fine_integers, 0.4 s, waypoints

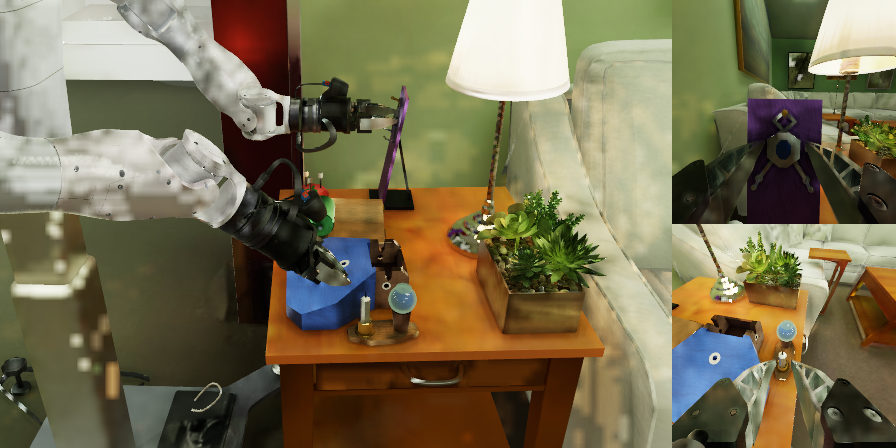R 508 -144 123, 71 20 -67, 27 -96 0, 28. L 609 364 205, 100 2 -1, 2 -100 1, 53. Camera 527 -976 681, -2 87 -49, 100 3 0
50803,-14411,12255,-27490,-3807,-12105,2773,60891,36371,20471,-22253,-348,-22104,5312

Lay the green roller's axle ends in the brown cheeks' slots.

50809,-14407,12264,-27500,-3801,-12115,2814,56297,35070,21240,-22271,-357,-22089,5364
